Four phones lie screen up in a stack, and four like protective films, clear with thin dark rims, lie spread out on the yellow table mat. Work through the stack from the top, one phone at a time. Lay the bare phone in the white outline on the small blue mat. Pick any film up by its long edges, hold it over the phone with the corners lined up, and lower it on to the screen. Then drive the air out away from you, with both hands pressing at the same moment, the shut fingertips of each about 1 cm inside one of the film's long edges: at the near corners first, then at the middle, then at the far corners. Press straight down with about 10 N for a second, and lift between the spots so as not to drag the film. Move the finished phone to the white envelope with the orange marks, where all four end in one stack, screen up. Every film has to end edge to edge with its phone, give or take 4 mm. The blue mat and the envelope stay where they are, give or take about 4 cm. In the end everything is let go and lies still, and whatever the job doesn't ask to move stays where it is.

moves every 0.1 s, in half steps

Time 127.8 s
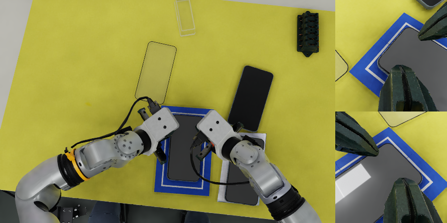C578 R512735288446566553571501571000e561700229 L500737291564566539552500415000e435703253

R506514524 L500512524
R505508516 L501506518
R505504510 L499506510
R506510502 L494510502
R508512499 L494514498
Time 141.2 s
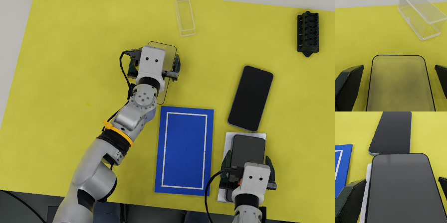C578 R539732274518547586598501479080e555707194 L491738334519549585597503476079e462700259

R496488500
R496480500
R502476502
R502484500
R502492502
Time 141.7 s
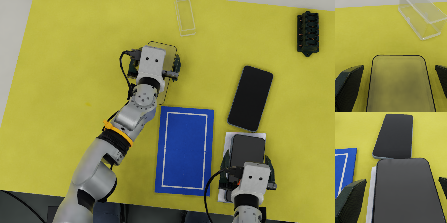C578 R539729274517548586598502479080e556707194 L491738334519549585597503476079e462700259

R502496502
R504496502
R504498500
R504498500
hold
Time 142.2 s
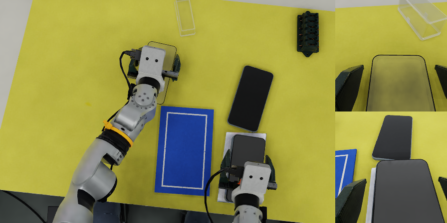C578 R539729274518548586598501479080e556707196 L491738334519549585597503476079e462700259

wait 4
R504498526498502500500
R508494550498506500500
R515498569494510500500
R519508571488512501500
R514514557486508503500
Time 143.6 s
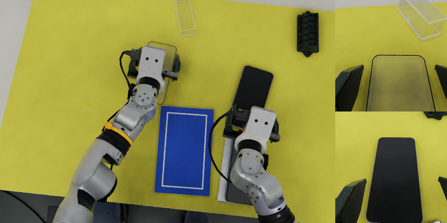C578 R543729301525553581595502469080e554711223 L491738334519549585597503476079e462700259

R515522559494508498500
R513518541494506498500
R511514535496506498500
R507506534
R504504532
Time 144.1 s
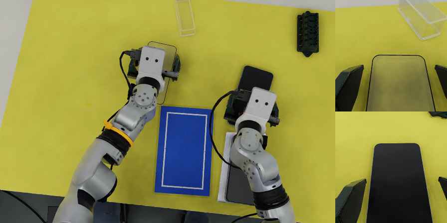C578 R545734309528557577594501465080e551711231 L491738334519549585597503476079e462700259

R506500528500502498500
R504498526
R502496526502502500500
R500498524
R500496526502502498500
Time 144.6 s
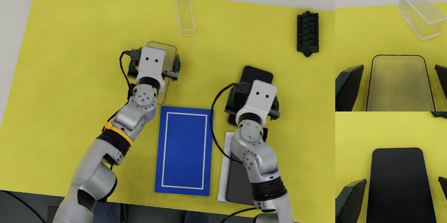C578 R546736313529558576593501464080e549710234 L491738334519549585597503476079e462700259

R502494522
R499492516
R499490510
R497488510
R497488510
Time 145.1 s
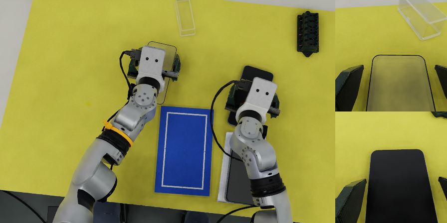C578 R547736314530558575593500463080e549710236 L491738334519549585597503476079e462700259

R497488510
R497490508
R498494504
R498496502
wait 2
R500506502
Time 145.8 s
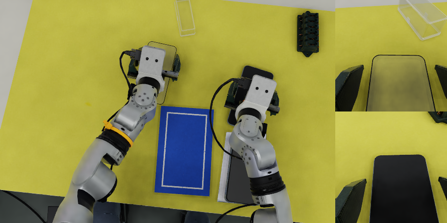C578 R546735315530557576593500463080e549709236 L491738334519549585597503476079e462700259

R500512502
R502512502
R502514500
R502518498
R502520498
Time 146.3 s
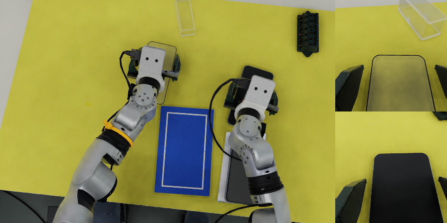C578 R546737316530557577593500464080e548710236 L491738334519549585597503476079e462700259

R502522496
R502518496
R502512498
R502510498
R502508496
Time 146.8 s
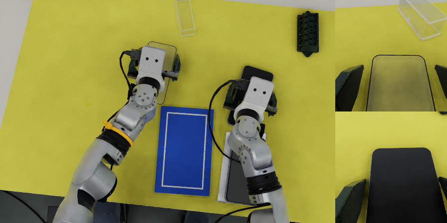C578 R546739316530557577593500463080e547711236 L491738334519549585597503476079e462700259

R502504498
R502504496498502502481
R502504496498502502481
R500504498498500502488
R500504498500500502488
R502504498500500500488
R502496498
R500492498
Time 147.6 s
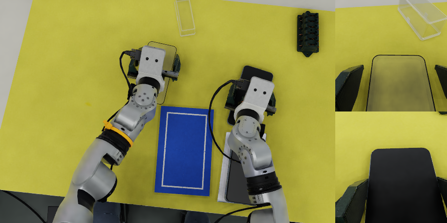C578 R546739315530557577593500463074e547711236 L491738334519549585597503476079e462700259

R500486498
R500480500
R502476502
R502476504
R502480506
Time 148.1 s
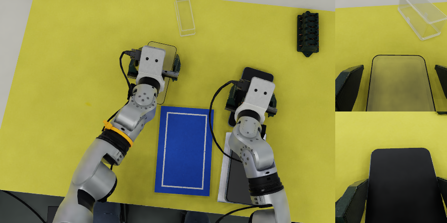C578 R546738314530558575593499464074e548710236 L491738334519549585597503476079e462700259

R500484506
R500484506
R501484508
R501486508
R500488506
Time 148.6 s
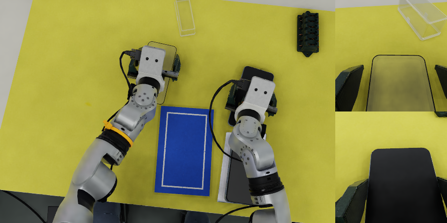C578 R546737315530558576593499464074e548710236 L491738334519549585597503476079e462700259

R502490504
R500494504
R500496502
hold
hold
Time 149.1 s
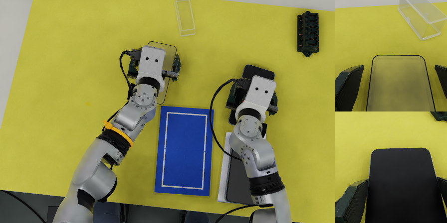C578 R547736315530557577593500463074e548710237 L491738334519549585597503476079e462700259

hold
R474488504500498500490
R447474510500494500490
R427464512498490500490
R423468510498488500490
R426472508496490498490
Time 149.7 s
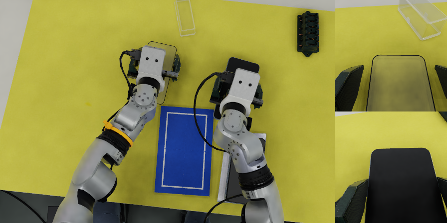C578 R535729318527556578594501467074e544710241 L491738334519549585597503476079e462700259

R423478490496488498490
R424482474498488498490
R427486465498486498490
R438498451498488498490
R447510436498488498490
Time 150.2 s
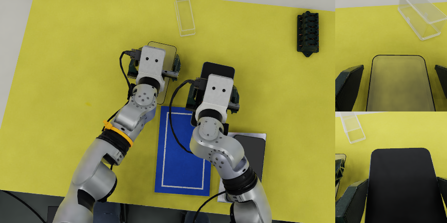C578 R521725312522556580596501473074e539712241 L491738334519549585597503476079e462700259

R452518427498488498490
R450520430498486498490
R449524430498486498490
R450530430498486498490
R451532432500486500490
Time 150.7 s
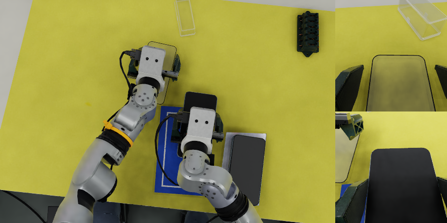C578 R512730296515558580598500481074e538718231 L491738334519549585597503476079e462700259

R455532431502488498490
R460526447502490500490
R465520457502492500490
R467520458500492500490
R473520468498492500490
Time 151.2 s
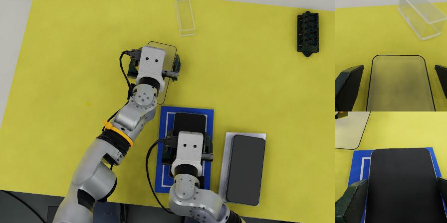C578 R507735286513556582599499485074e537721222 L491738334519549585597503476079e462700259

R481514481e484510477
R487510491e483508483
R493512490
R497512492
R493516490
